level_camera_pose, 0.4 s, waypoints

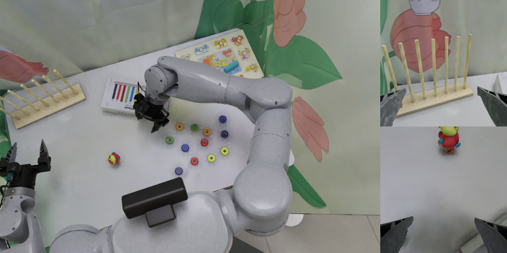R -152 1090 294, -33 87 -36, -71 1 70, 65. L -488 977 199, -13 31 94, 99 0 14, 78. Camera 1195, 0 97 25, 100 0 0
R462772323467587464429501570065 L378744300487531594599500514078

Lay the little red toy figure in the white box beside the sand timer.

R452766313491597476407500537065
